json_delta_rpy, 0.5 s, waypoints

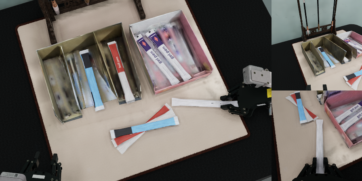R 406 -259 19, 24 74 -63, 95 -32 -2, 17. L 365 196 150, 82 -35 -45, -38 -93 2, 30. Camera 179 49 1000, 31 -9 -95, -28 -96 0

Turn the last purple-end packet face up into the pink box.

{"right": {"position": {"x": 9.6, "y": 13.8, "z": 24.2}, "rotation": {"roll": 14.9, "pitch": 10.5, "yaw": -5.7}, "grip": 0.17}, "left": {"position": {"x": 9.7, "y": -41.4, "z": 0.4}, "rotation": {"roll": -18.3, "pitch": 0.5, "yaw": 2.7}, "grip": 0.48}}
